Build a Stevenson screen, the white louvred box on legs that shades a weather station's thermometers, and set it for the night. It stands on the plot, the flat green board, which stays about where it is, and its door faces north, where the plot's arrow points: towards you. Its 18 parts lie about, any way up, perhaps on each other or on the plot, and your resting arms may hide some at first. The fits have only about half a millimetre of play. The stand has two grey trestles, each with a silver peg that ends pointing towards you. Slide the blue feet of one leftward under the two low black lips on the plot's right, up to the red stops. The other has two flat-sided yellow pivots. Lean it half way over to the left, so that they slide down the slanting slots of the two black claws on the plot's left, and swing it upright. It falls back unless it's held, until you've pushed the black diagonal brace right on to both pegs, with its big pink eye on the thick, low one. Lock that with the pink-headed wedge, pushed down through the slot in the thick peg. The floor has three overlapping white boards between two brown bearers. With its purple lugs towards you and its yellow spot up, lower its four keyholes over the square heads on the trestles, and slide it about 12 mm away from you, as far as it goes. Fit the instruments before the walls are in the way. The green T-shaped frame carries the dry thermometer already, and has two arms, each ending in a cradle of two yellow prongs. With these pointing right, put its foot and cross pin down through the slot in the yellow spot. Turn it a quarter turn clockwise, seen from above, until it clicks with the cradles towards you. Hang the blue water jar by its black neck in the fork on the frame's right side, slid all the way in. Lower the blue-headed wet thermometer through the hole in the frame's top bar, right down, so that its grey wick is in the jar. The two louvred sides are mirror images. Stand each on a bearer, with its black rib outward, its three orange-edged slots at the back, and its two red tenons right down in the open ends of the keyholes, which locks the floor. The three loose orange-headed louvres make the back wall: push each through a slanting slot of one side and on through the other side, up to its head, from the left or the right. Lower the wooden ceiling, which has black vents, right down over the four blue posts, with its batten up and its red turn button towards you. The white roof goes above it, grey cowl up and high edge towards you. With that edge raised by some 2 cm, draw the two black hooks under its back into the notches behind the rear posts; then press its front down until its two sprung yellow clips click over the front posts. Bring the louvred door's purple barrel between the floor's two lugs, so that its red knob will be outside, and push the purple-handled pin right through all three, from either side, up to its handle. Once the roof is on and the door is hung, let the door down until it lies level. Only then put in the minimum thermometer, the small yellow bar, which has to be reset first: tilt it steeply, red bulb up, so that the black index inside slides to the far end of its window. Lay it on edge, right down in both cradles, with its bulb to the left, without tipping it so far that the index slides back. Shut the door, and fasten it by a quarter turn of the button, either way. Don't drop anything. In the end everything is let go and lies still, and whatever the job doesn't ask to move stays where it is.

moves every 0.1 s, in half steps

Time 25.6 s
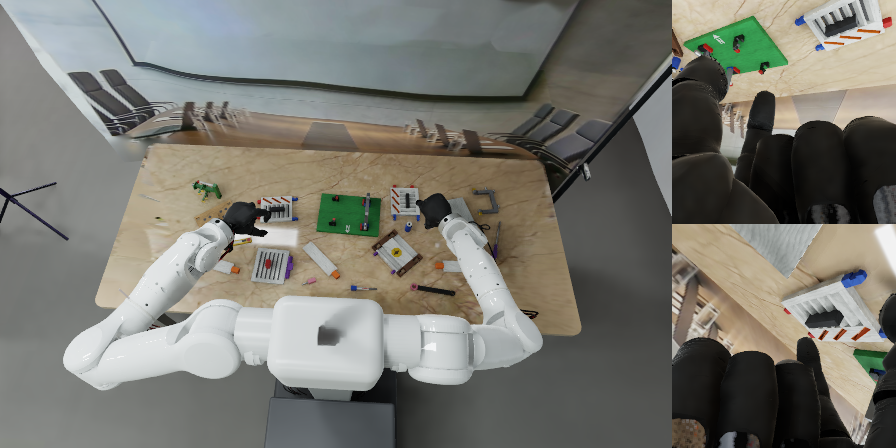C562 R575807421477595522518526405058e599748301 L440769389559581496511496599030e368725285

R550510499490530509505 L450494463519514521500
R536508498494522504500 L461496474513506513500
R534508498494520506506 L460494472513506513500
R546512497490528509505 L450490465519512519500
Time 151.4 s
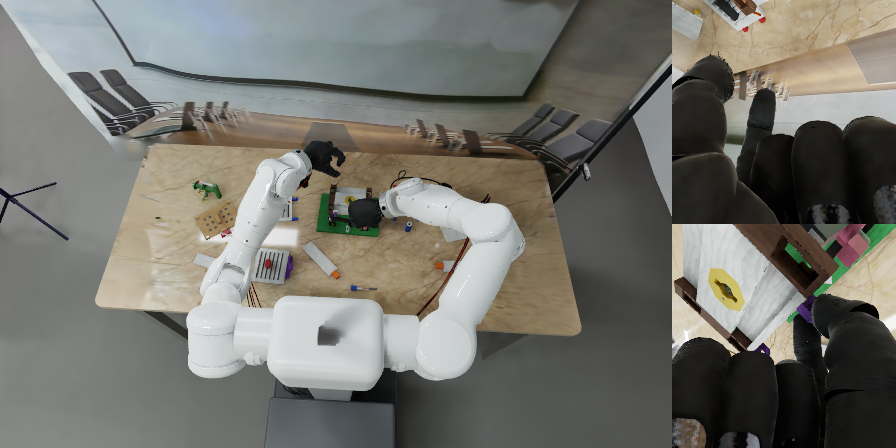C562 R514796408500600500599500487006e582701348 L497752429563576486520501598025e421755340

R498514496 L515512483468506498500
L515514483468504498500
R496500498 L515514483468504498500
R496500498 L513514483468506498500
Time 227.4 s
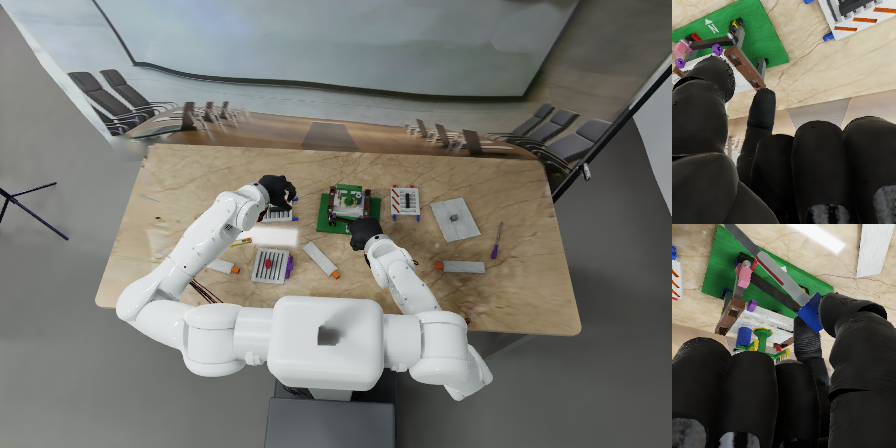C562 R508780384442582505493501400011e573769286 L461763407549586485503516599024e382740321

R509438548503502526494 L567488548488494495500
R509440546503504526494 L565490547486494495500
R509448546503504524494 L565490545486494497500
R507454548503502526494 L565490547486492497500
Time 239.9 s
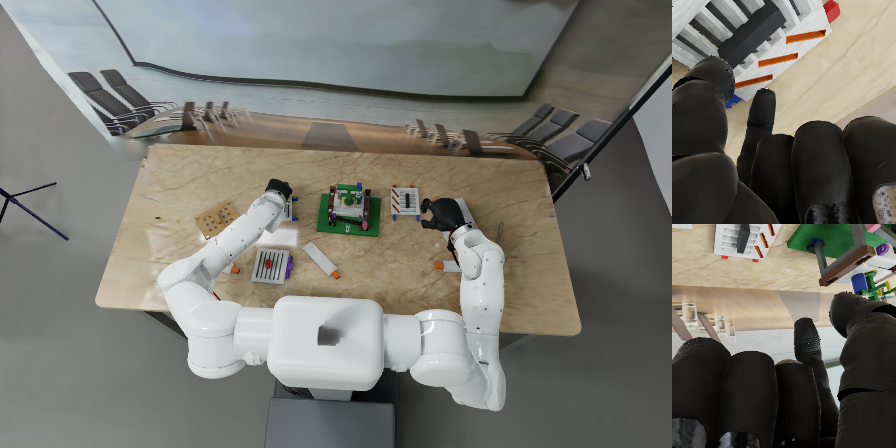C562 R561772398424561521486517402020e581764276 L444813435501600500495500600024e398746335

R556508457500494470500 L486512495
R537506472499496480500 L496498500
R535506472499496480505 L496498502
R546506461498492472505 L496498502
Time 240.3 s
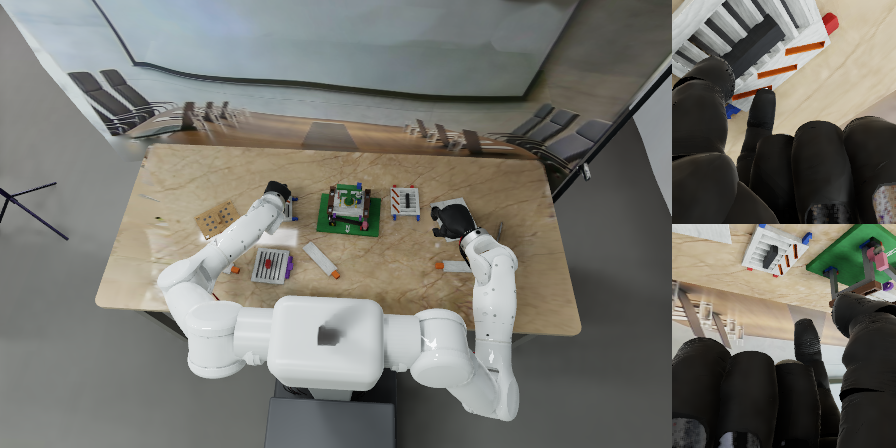C562 R570773391435573518494519402023e585760271 L444814434501600499495501600024e398746335

R554506457498490470500 L498498502
R546504463499490476500 L498498502
R538504470499492480500 L496498502
R525504481499496488500 L496498502
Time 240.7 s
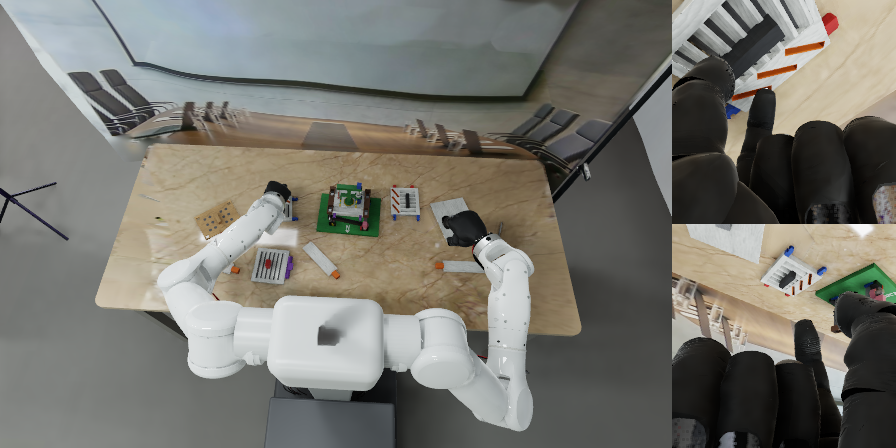C562 R579774385446583514503519402024e589755267 L443814435501600499495501600024e398746335

R519504485499496490500 L498498502
R517504485499494488500 L498496502
R519504485499496490500 L498496502
R515504487498498492500 L498496502
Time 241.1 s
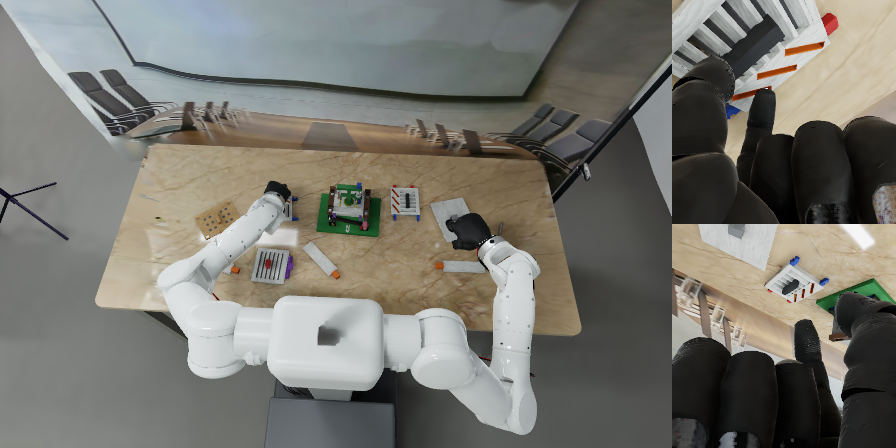C562 R582774382451586513508519402024e590753265 L443814435501600499495501600024e398746335

R513504489498498492500e519476489 L498498502
R513504489498496492500e521472487 L498498502
R513506487498496492500
R513506489500498494500
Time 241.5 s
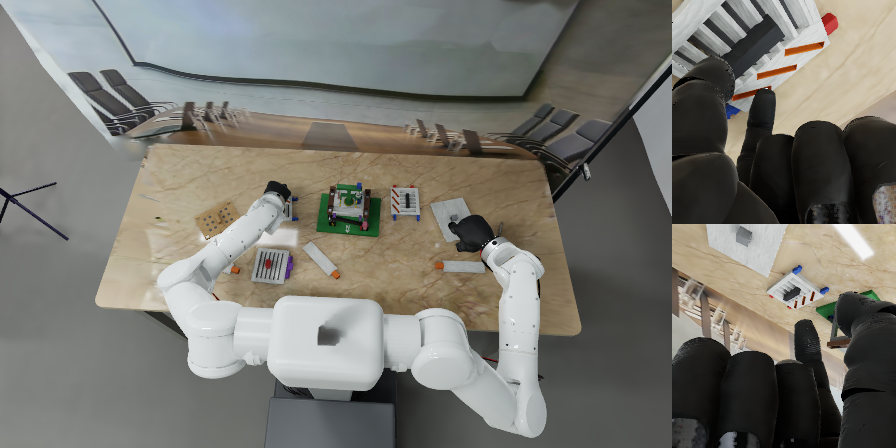C562 R584774381455589511511518402024e593750263 L443814435501600499495501600024e398746335

R508504494
R504504496e512482493
R500504496e512484493
R500506496
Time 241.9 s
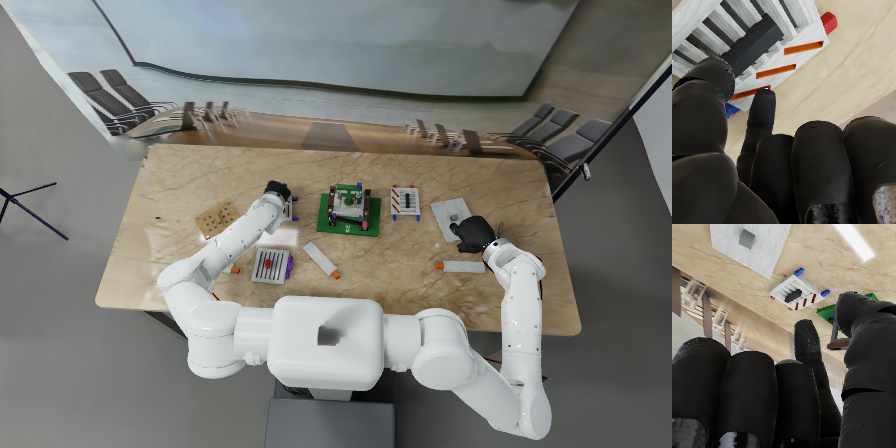C562 R585774380456589511511518402024e594748262 L443813435501600499494501600024e398747335

R500504498
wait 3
L488524503
L478550505500500502500
L484542499
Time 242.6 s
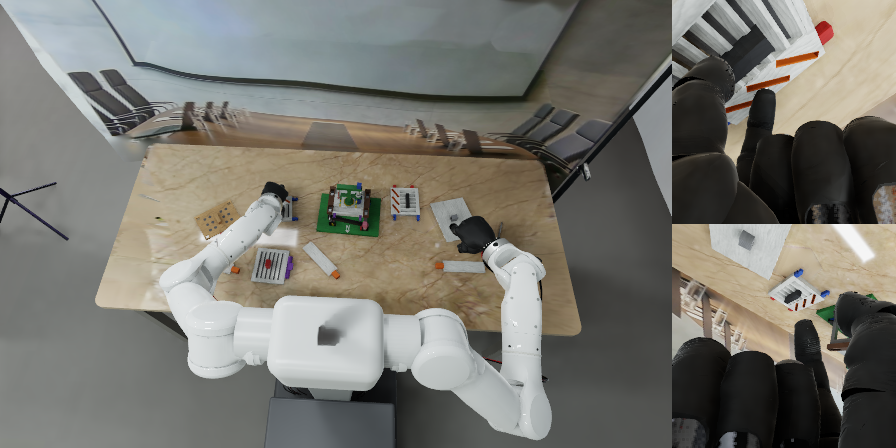C562 R585774380456589511511518402024e594748262 L440818436500600500494500600024e399747335

L496530494
L498524498
L498522496500502500494
L504516496498502500494
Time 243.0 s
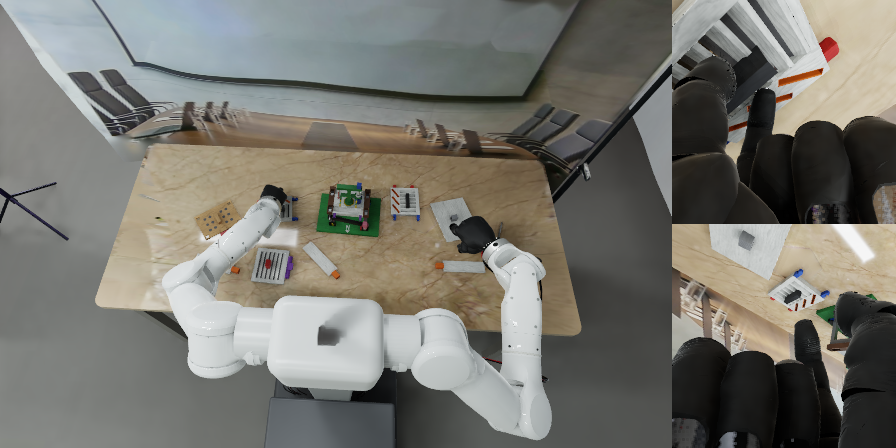C562 R585774380456589511511518402024e594748262 L439822436499600500494500600022e400748335

L512510497498502500492
L516508499500500500495
L512504499500500500487
L506504498500502500488
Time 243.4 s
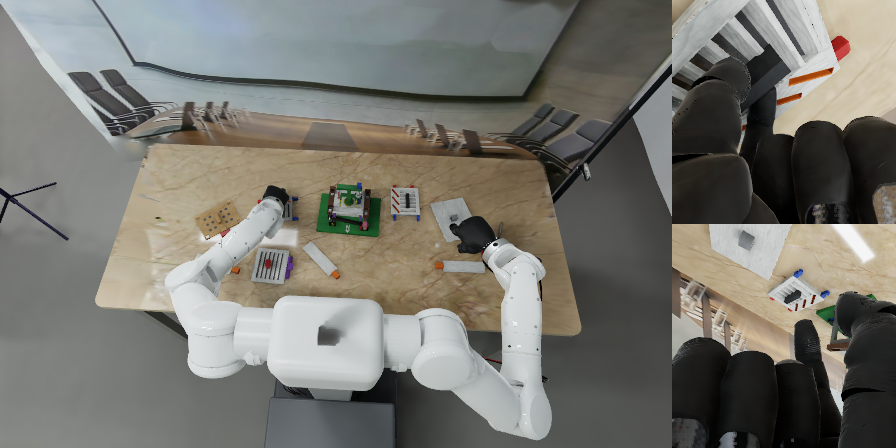C562 R585774380456589511511518402024e594748262 L441823436499600500494500600010e401749335

L502502498500502500495
L502504498498502500495
L502504498498500500495
L502486498
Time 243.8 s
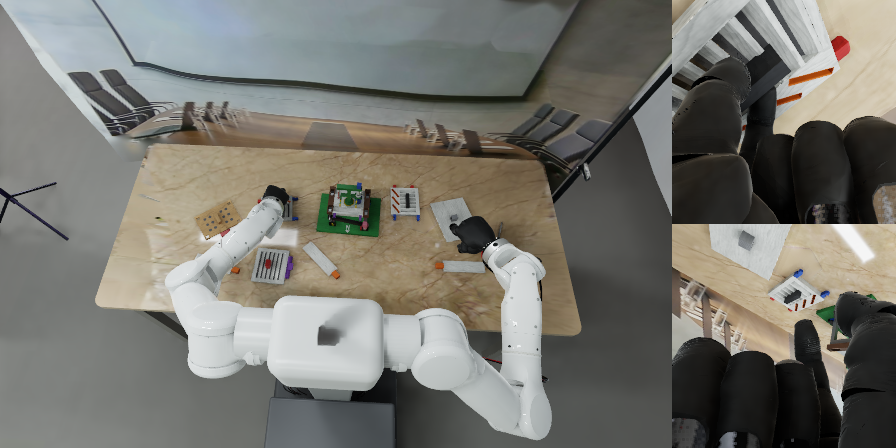C562 R585774380456589511511518402024e594748262 L441823436499600499494501600010e401749335

L502468496
L502454500
L500450504
L502470504
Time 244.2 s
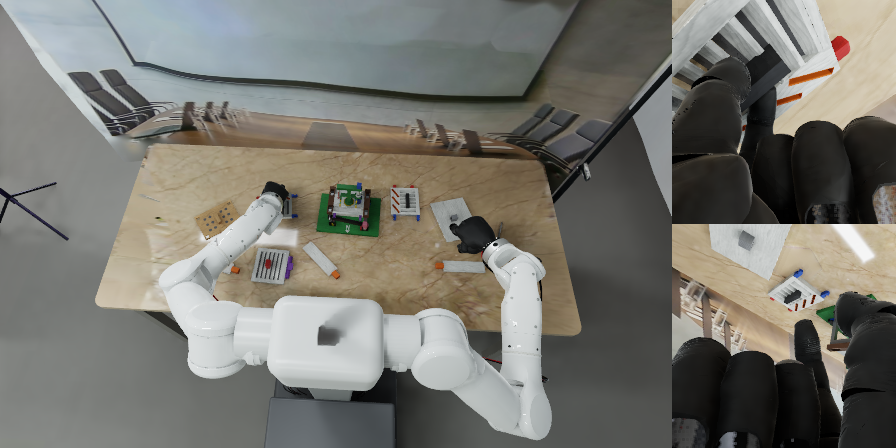C562 R585774380456589511511518402024e594748262 L441815436499600499494501600010e398747335

L502488502
hold
hold
L516486497499502482495
L532470496500504466495
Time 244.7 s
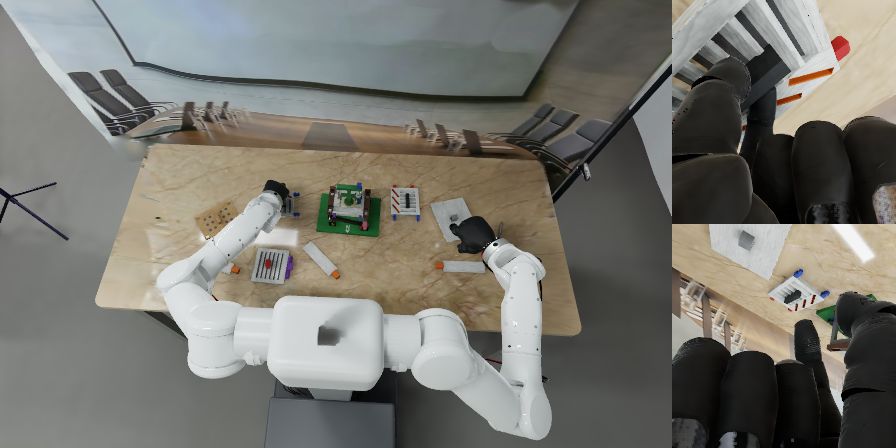C562 R585774380456589511511518402024e594748262 L444813436508600499495502600010e397746334

L532462498500504462495
L532464496500502462495
L534464496500502464495
L536466496498504464495
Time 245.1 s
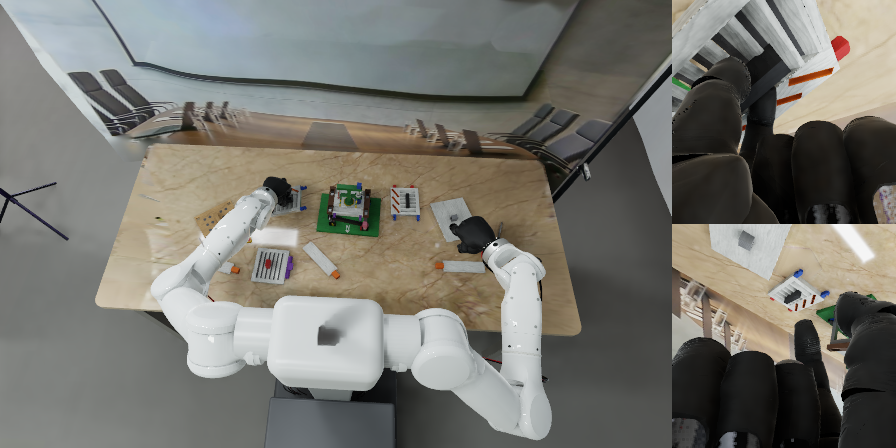C562 R585774380456589511511518402025e594748262 L451805435535594497498503600010e394747331

L536466496500504462495
L532464498500502462495
L532468494498502462495
L534466496500502462495
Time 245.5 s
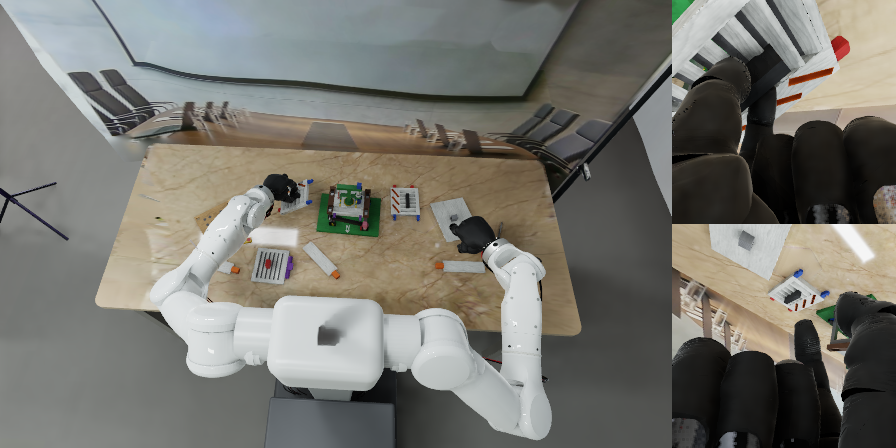C562 R585774380456589511511518402025e594748262 L458798434557582496501504600010e394748329

L536468496500502462495
L538468496498504462495
L538468496498504462495
L538468498498502460495
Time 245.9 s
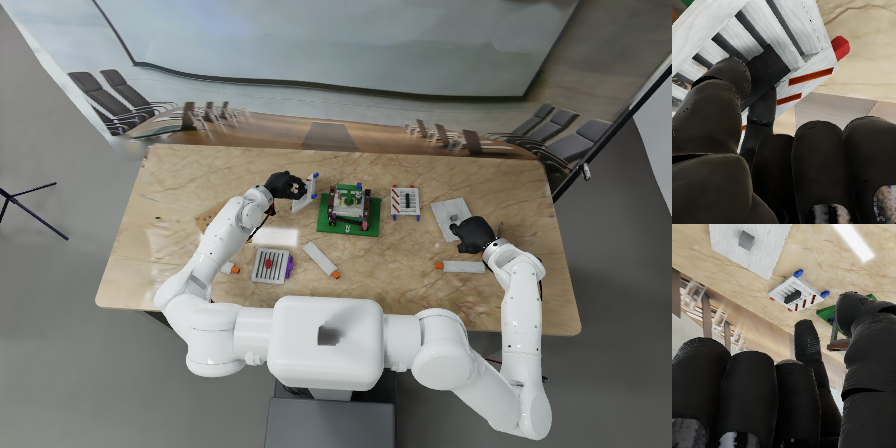C562 R585774380456589511511518402025e594748262 L466790433579561493505504600010e396752327

L538470496498502460495
L538470496500502462495
L538468496500502462495
L540468496498504460495
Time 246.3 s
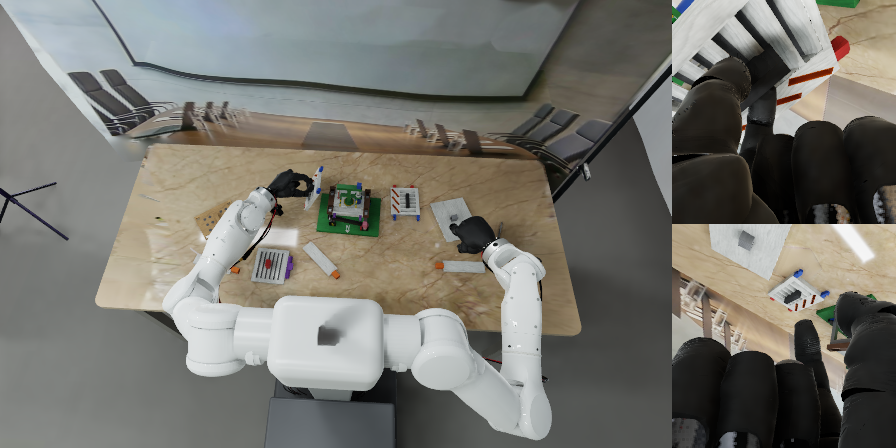C562 R585774380456589511511518402025e594748262 L474783433593536491508503600010e401755327

L540468498498504460495
L540468498498502462495
L538472496498502464495
L536476496498502466495
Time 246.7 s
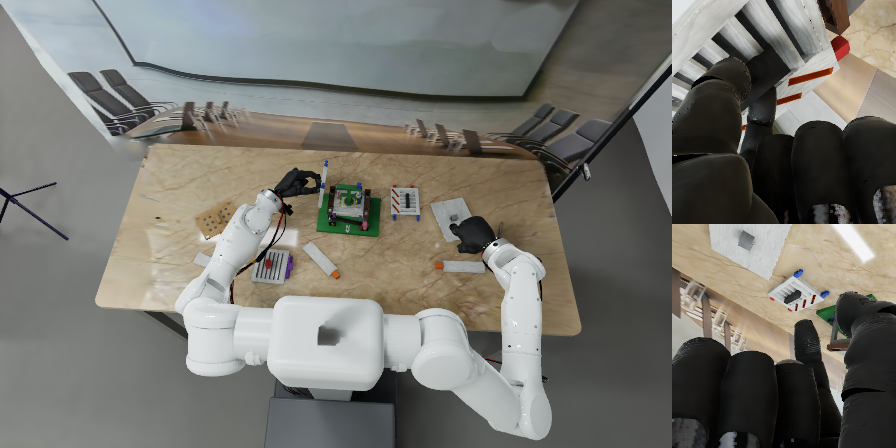C562 R585774380456589511511518402025e594748262 L481776432599510489511501599010e407759327

L526496499499500478495
L518510499499500490495
L512514497
L514512497500500496495
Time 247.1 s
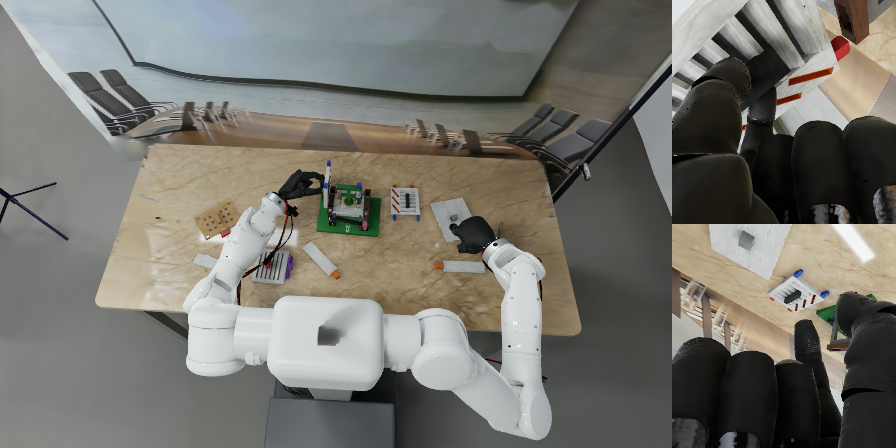C562 R585774380456589511511518402025e594748262 L484777432599503489511501599010e411760328

L514510497
L514512497500502496495
L512508497
L508504500
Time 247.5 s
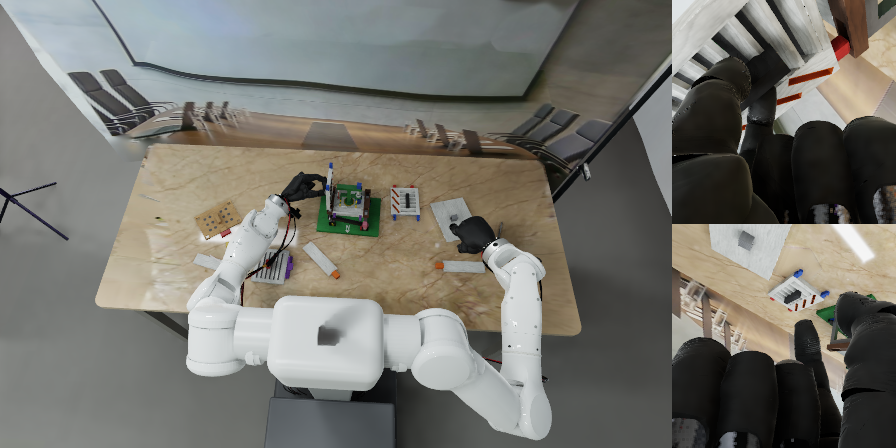C562 R585774380456589511511518402025e594748262 L486780431599501488512501599010e413761328

L504498500
L504498500
L504498500
L504498498
L504496498
L502498498
L502498500
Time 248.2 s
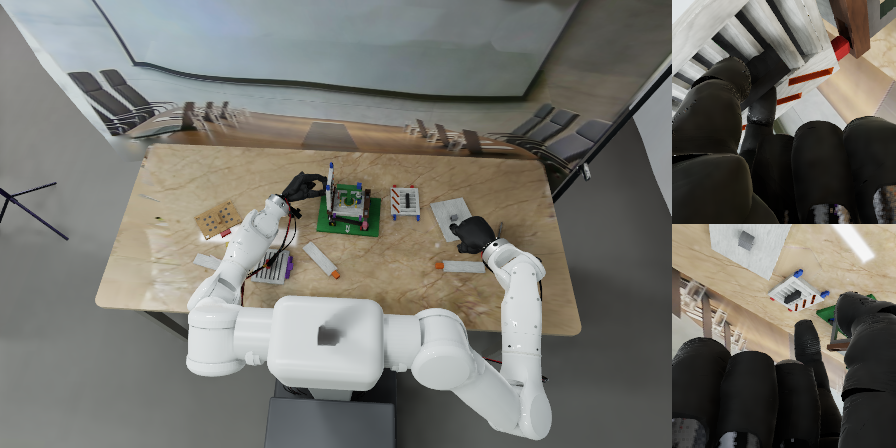C562 R585774380456589511511518402025e594748262 L486780432599501488512501599010e413761328

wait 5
L504498500502498498495
L502502500
L502510498
L500514498
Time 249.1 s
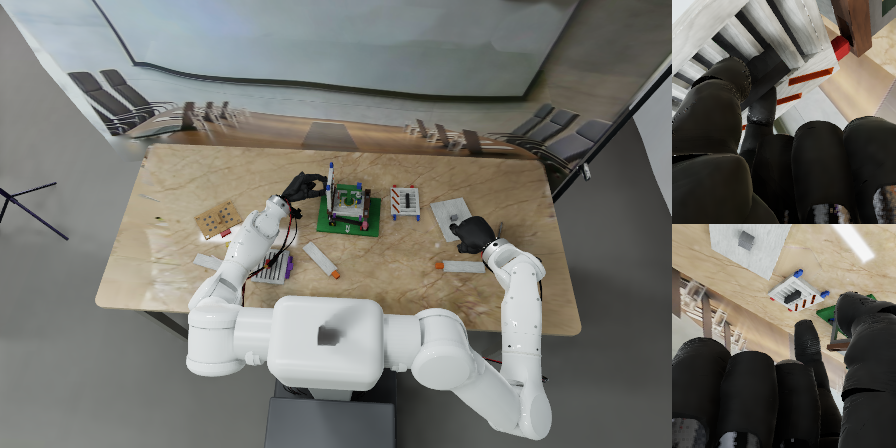C562 R585774380456589511511518402025e594748262 L487780432599500489511500599010e414761328

L500512498
L500512500
L500518500
L500514500
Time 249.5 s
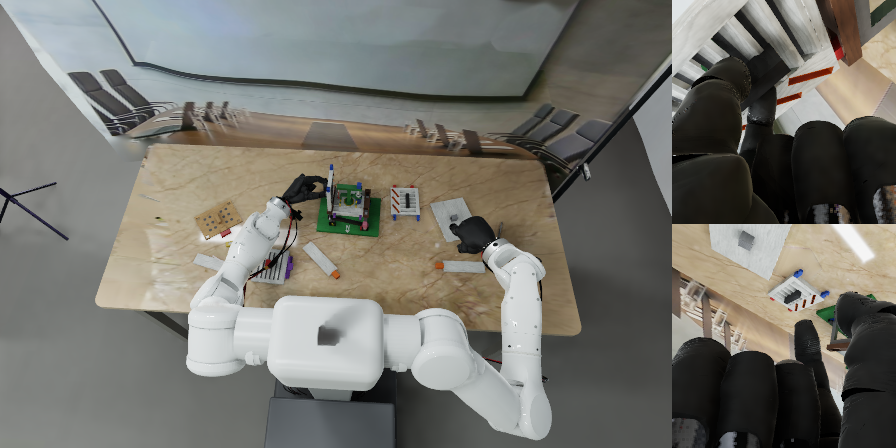C562 R585774380456589511511518402025e594748262 L487782432599500489511500599010e415761329

L500510500
L500510500
L500506500
hold
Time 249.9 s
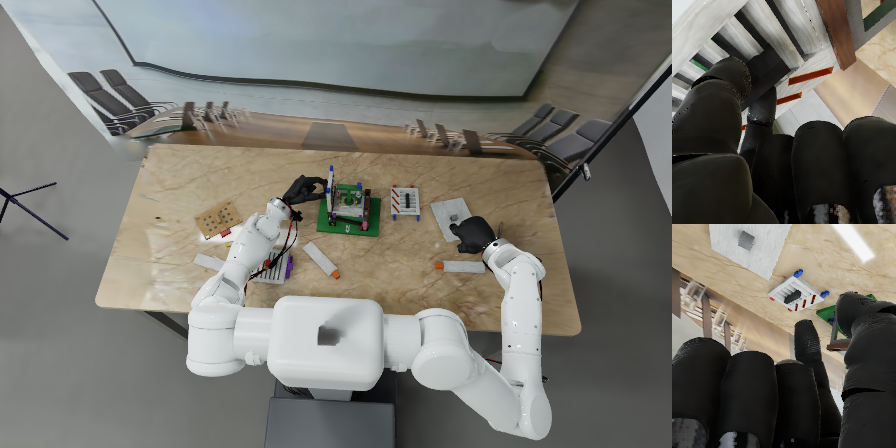C562 R585774380456589511511518402025e594748262 L487784431599500489511500599010e416761329

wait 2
L498506500498500500514
L498508500498500500506
L496512500500500500513
L498510498500500500510
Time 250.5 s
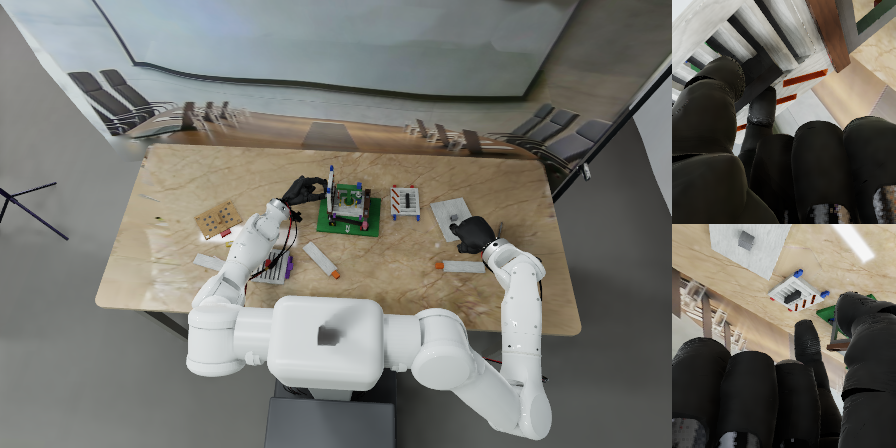C562 R585774380456589511511518402025e594748262 L486785432599500489511500599017e416761329

L498506500500500500505
hold
hold
hold
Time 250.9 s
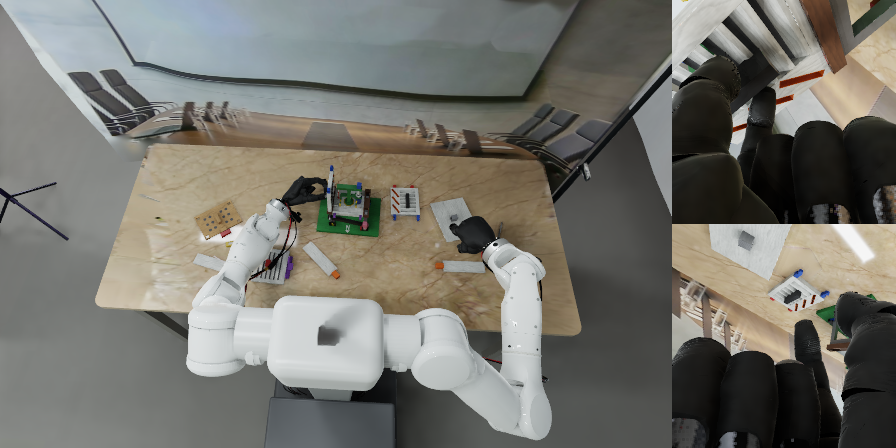C562 R585774380456589511511518402025e595748263 L486785432599500489511500599019e416761329

hold
R489514519503490490500 L474488501
R478530539509480481500 L446476505
R480522531505484490500 L450480507
R482520529505484490500e526484529 L455476488503500512500
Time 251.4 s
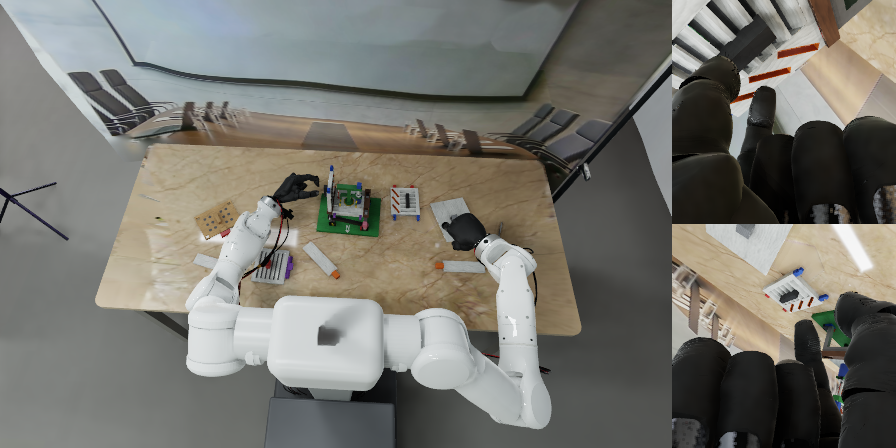C562 R582779385464592511523520405025e596748268 L479782432599501489511500599019e411760328

R482526539509480483500e530478536 L456464468505502520500
R482526531505484488500 L454466472507500516500
R482524529505486488500 L460470468507500518500
R482524537509484483500 L460466458507500524500
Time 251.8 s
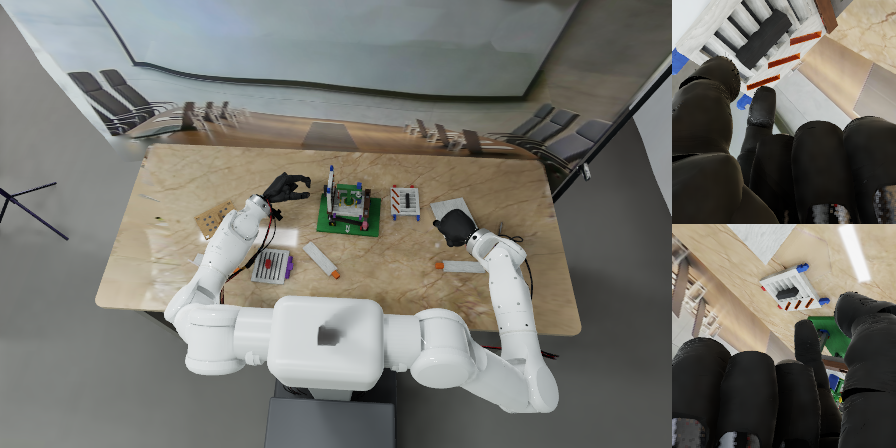C562 R579785392473595512537522410025e600746274 L471775426598515489512497599019e399757321

R482522533507484488500 L458462460507500524500
R482522533507484488500e514490541 L460464458507500524500
R482526539507482484500e513490545 L457462454507500526500
R482526533505484486500 L462464460507502524500
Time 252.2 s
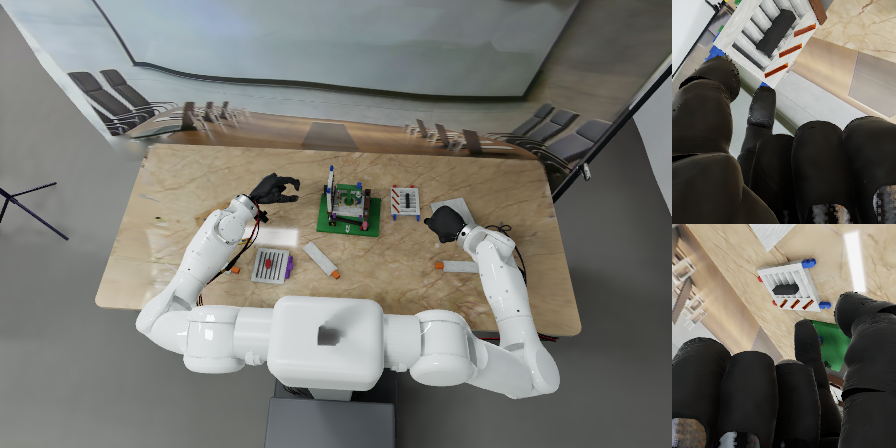C562 R575790399482597514550522416025e602745283 L463767418595531490512494599019e386750313

R480524535507484488500 L460468460507502524500
R480526539509482483500 L455468454508500528500
R482522535507484488500 L460474460507500524500
R480522537507482488500 L460480456507502526505
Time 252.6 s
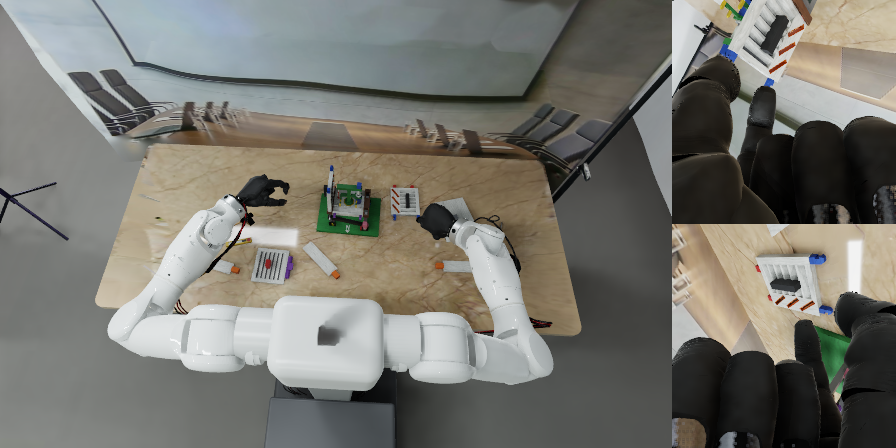C562 R571795406490598518563520425025e601747291 L455761410588547492514491599020e376740306

R478528543509480483500 L453488450508500530505
R480520535507486488500 L464490462507500524500
R480522537507486488500 L464502458505502524500
R476530545511480483500 L455506450508500528500
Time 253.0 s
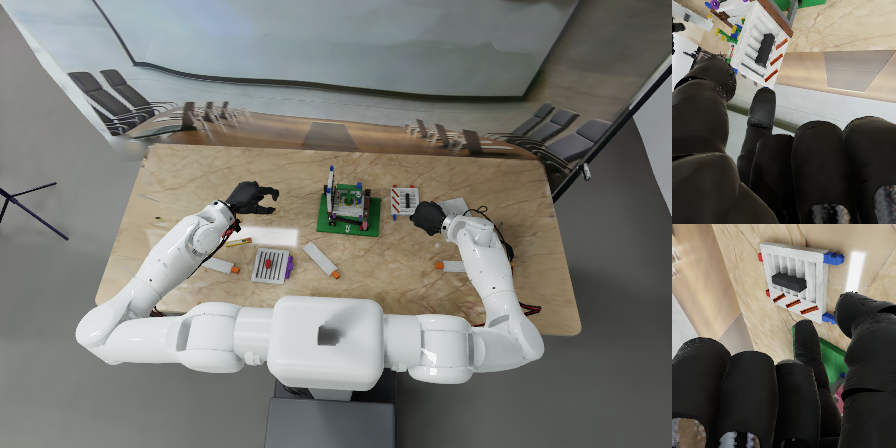C562 R567801413499597524574517435025e599748300 L447759402579561496515487598023e369723301

R480520531505486490500 L466508464505500522500
R484518531505486488500 L470520458503502524500
R482526541509480481500 L459522452506502528500
R480522533507484488500 L469528454502506530500
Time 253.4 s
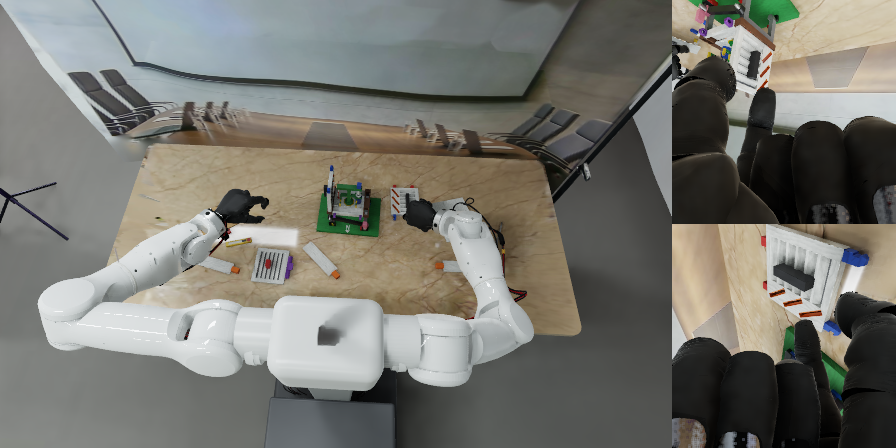C562 R563807420506596529583511445025e595749309 L440761395568573500517484597023e366693303

R482520533507486490500 L465530454500502528500e527392523
R484522535507486486500 L464520458505500524500e527416509
R480522533505486488500 L466518460503502524500
R489510521504492494500 L481512475501500514500
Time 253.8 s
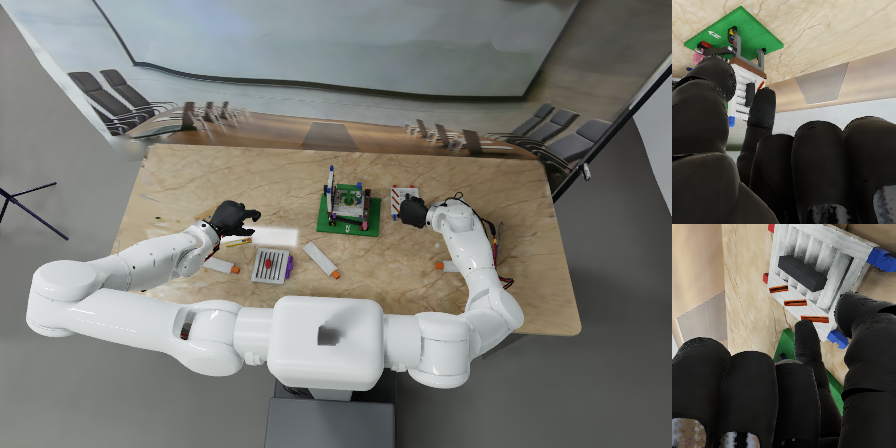C562 R560811426511593534588506454025e591749316 L433765388556583502520484597023e370677305

R493508516504494494500 L485506481503500510500
R493508518504492494500 L483506481503502512500
R489508519504492494500 L483508481503500512500
R493506516504494494500 L487506485502500508500
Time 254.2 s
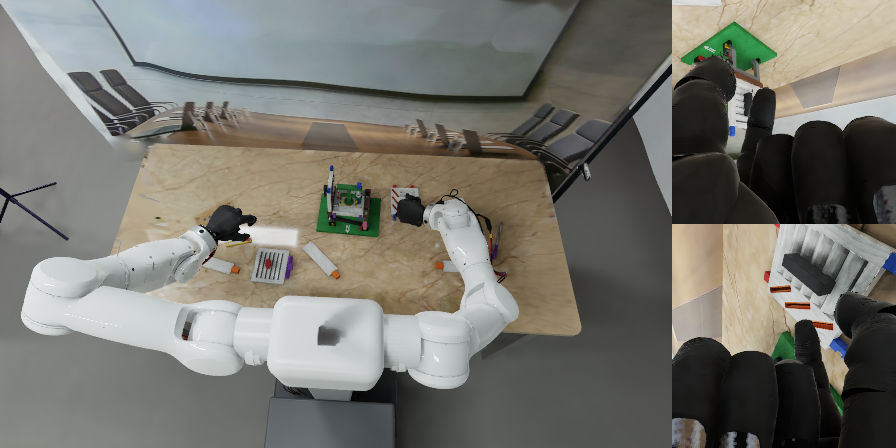C562 R559813429513592537591503458025e589749319 L430766385551586504521483596023e372673305

R493506512502494496500 L491506484500500506500
R495504512 L489504489500500508500
R497504512502496498500 L491504488502500508500
R495504510504496496500 L491504488502500506500
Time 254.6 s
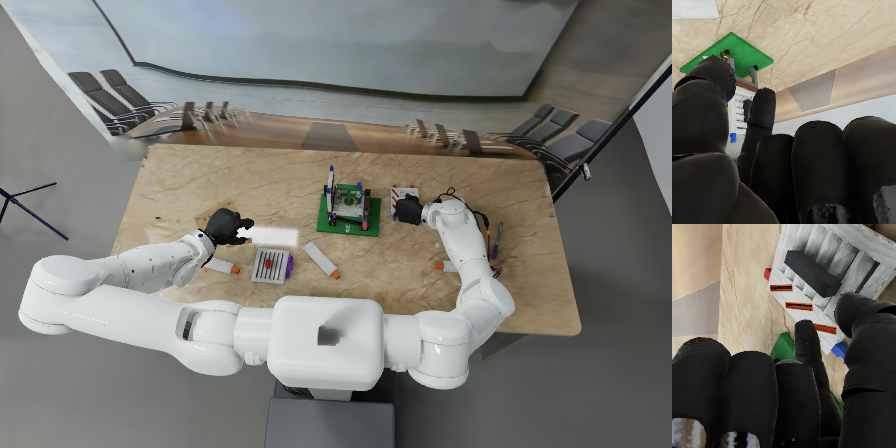C562 R558815431515591538592501462025e587749323 L428767382546588505522483596023e373671305

R495504510502496496500 L493504488500500506500
R496502508 L496502494
R498498504
hold
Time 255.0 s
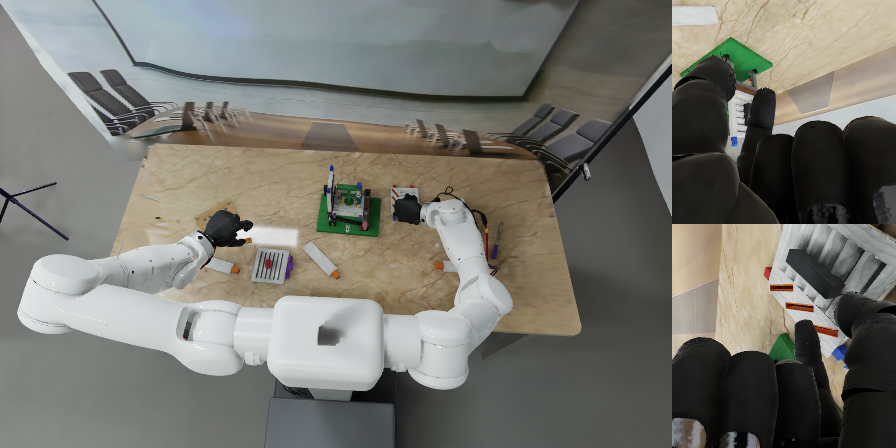C562 R557815432515591539593500463025e585749325 L427767381545589506522483596023e374670305

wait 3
R507516524
R512530541
R508522532
R509514522
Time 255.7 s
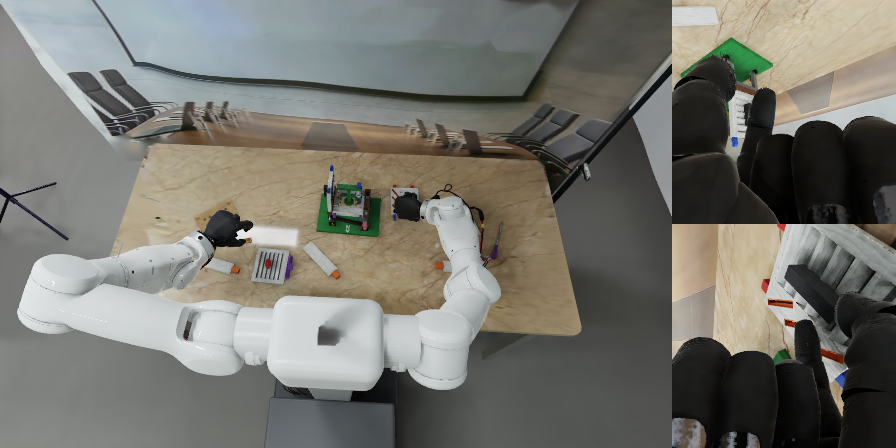C562 R559820437515591539593501463025e579748331 L427767381544589506522483596023e374669305

R509516522
R505514516502500500494
R502510506502500500494
R500510496500500500493
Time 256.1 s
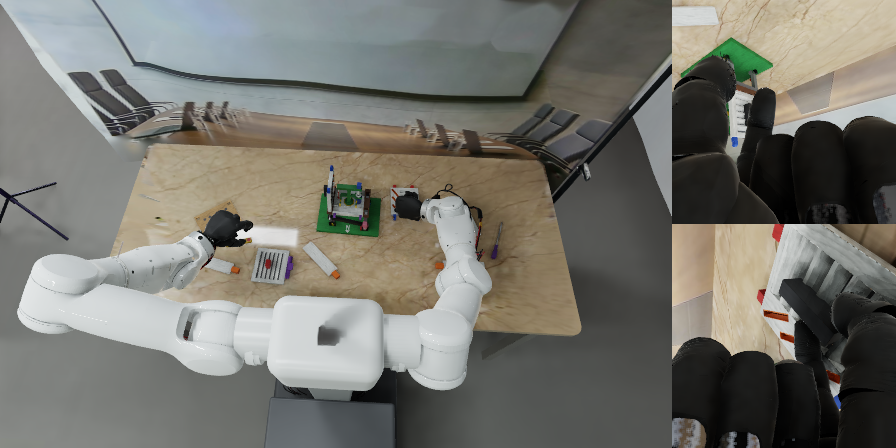C562 R560822439515590540593501463020e575746336 L427767381544589506522483596023e374669305

R496508496498500500494
R496506496498500500485
R498504498500500500487
R500502498500500500494
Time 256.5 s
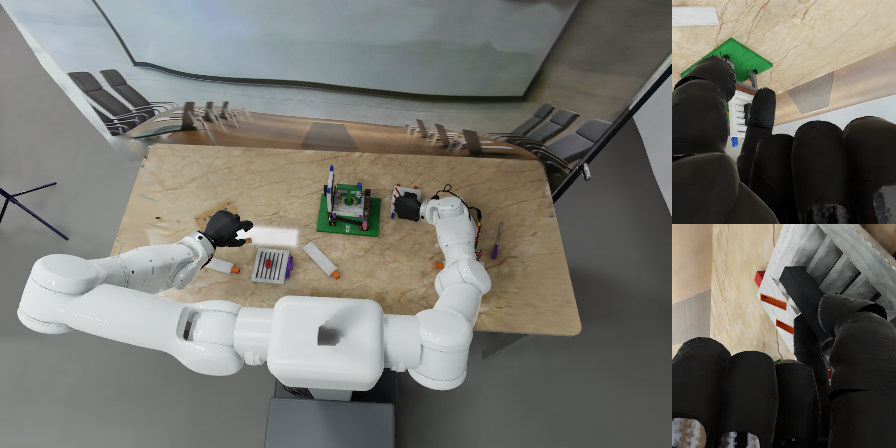C562 R559823439515591540593501463010e575747336 L427767381544589506522483596023e374669305

R500502498500500500494
R502502498500500500494
R502476500
R502452500
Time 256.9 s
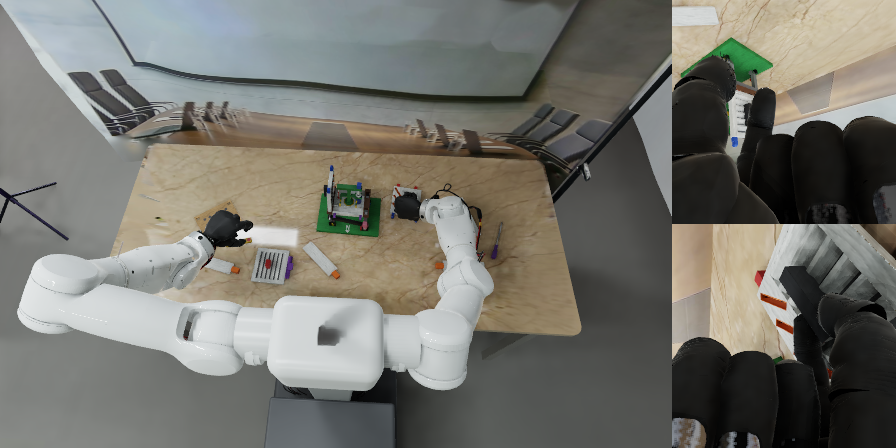C562 R559820439515591539593500463010e576747334 L427767381544589506522483596023e374669305

R502460502
R498486502
hold
hold
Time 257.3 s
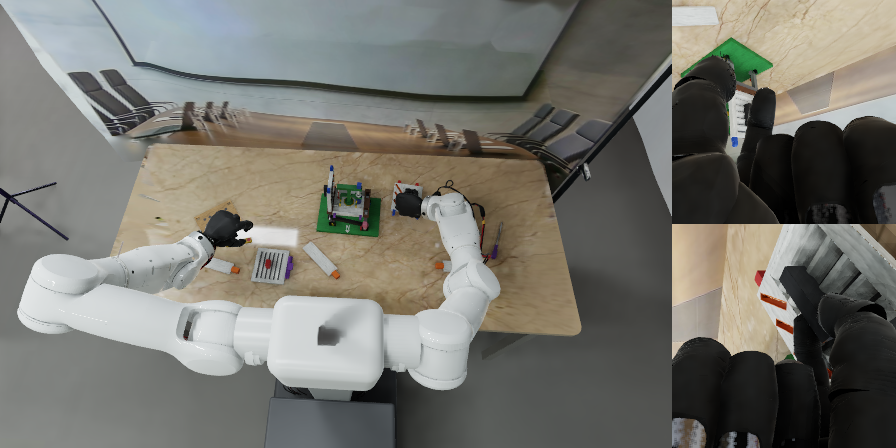C562 R559817439515590540593501464010e580747332 L427767381544589506522483596023e374669305

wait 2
R492488496505506516495
R482474493512508529495
R483472489512510531495
R481472489512510533495
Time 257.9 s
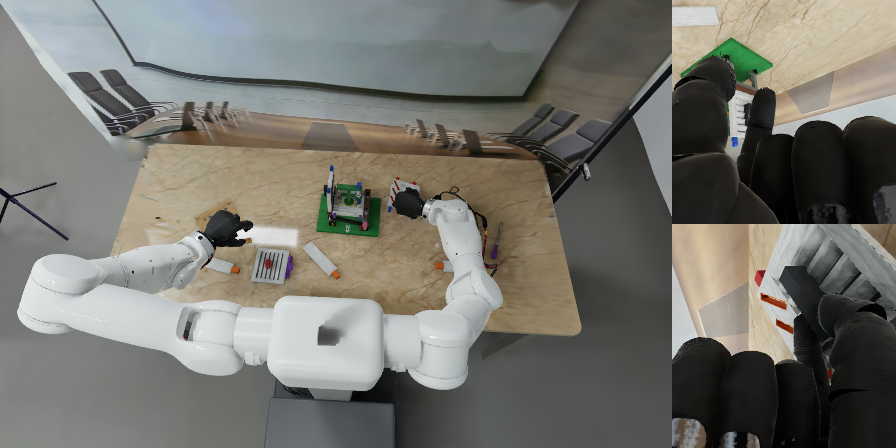C562 R555812438500589546588522459010e581750327 L427767381544589506522483596023e374669305

R479470489508510536495
R479470487504510536495
R481470491502510534495
R481472491498510530495
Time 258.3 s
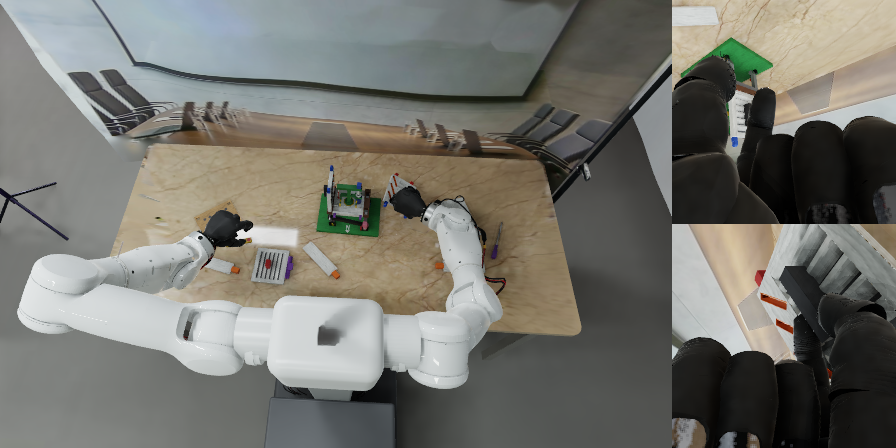C562 R551806436481585549577544453010e581754321 L427767381544589506522483596023e374669305

R479472491496510530495
R477470491494510532495
R477472491492510532495
R477470491490510533495
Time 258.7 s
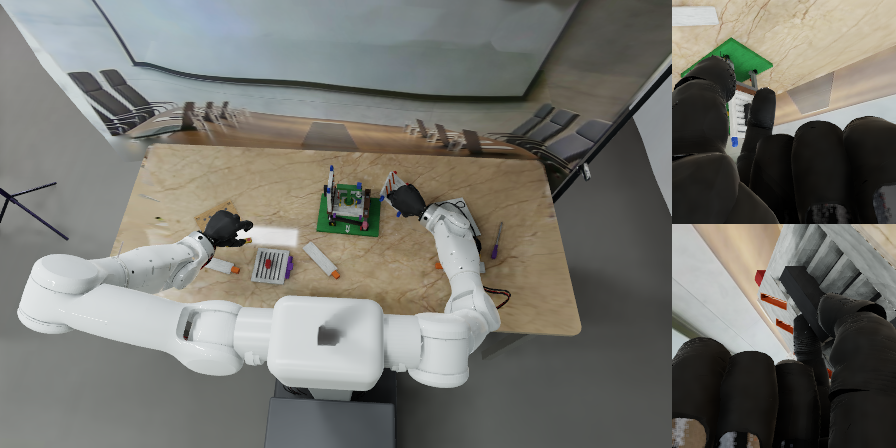C562 R546800434465582546560557444010e581758317 L427767381544589506522483596023e374669305

R477470491488510531495
R479470491488510531495
R477470491486510529495
R479474491483510527495
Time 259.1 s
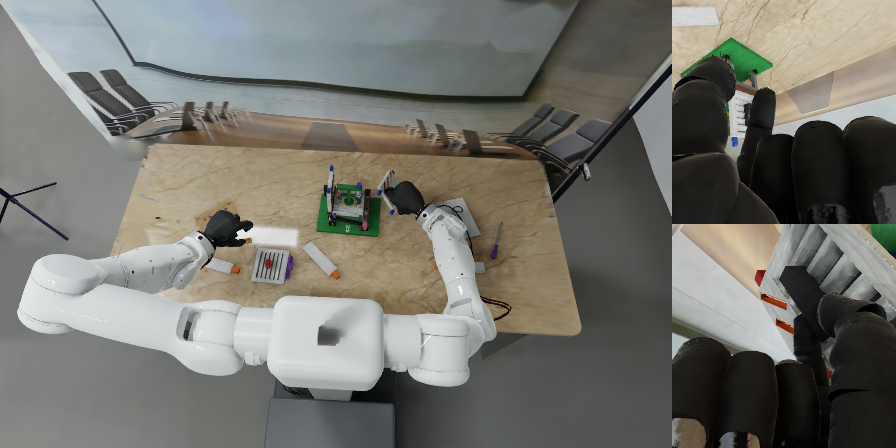C562 R542794433451577540542561433010e578761312 L427767381544589506522483596023e374669305

R480470493481510527495
R480472493479510527495
R480470493477510525495
R482472493475510523495e491510486
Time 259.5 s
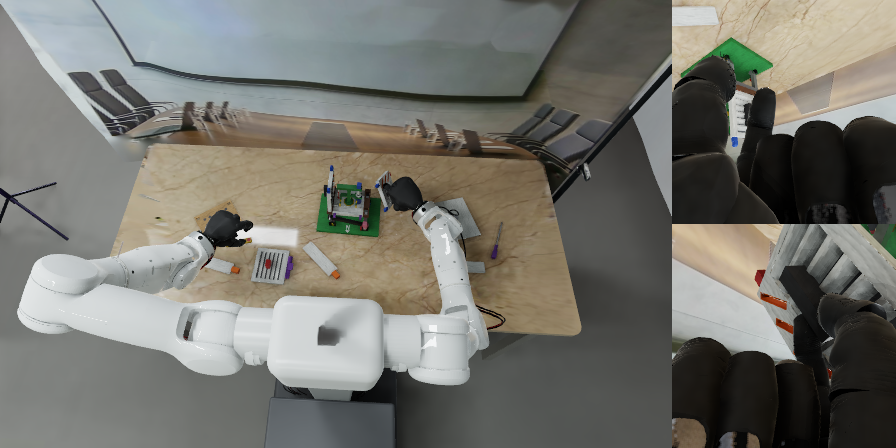C562 R539790432441574532527556422010e575764309 L427767381544589506522483596023e374669305

R484470493477510523495e489508489
R482472493477508521495
R482472493475510523495
R482470495475510523495
